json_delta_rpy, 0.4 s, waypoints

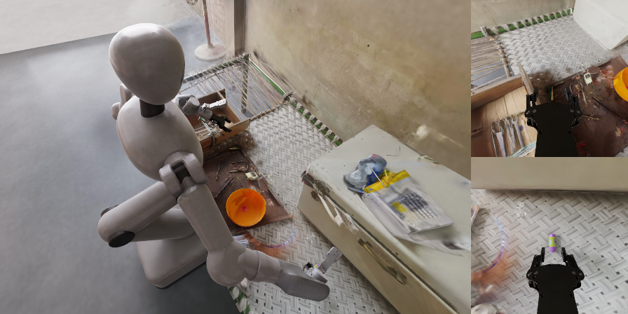R 346 -648 70, 46 7 -88, 14 -99 0, 42. L 410 201 220, 69 -37 -62, -47 -88 0, 68. Camera -70 -630 1181, 32 51 -80, 85 -53 1

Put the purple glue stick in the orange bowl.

{"right": {"position": {"x": 17.6, "y": 4.2, "z": -44.1}, "rotation": {"roll": -0.1, "pitch": -0.2, "yaw": 0.6}, "grip": 0.61}, "left": {"position": {"x": 0.0, "y": 0.1, "z": -0.2}, "grip": 1.00}}
